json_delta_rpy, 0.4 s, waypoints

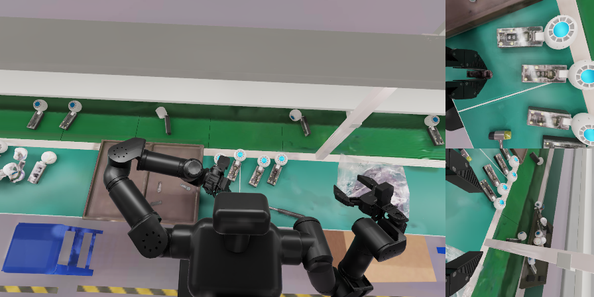R 265 -445 270, 73 34 -59, 40 -91 -2, 108. L 241 37 66, -5 -12 -99, -35 -93 13, 17. Camera -33 44 1276, 39 0 -92, 3 -100 1

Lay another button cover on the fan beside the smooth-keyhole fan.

{"left": {"position": {"x": 42.4, "y": -152.6, "z": 1.7}, "rotation": {"roll": -5.6, "pitch": 1.8, "yaw": -6.4}, "grip": 0.04}}
